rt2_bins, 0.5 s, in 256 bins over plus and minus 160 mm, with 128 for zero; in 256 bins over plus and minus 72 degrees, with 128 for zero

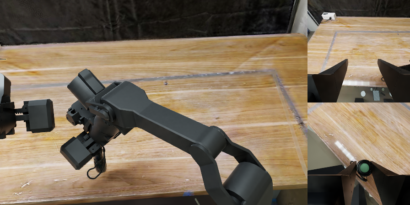R 359 108 158, 33 34 -88, 72 -70 0, 23. L 349 255 282, 76 1 -65, 2 -100 0, 59. Camera -122 0 768, 70 -6 -71, -8 -100 0

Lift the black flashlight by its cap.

0 128 125 132 128 128 128 255 128 128 128 128 128 128 79
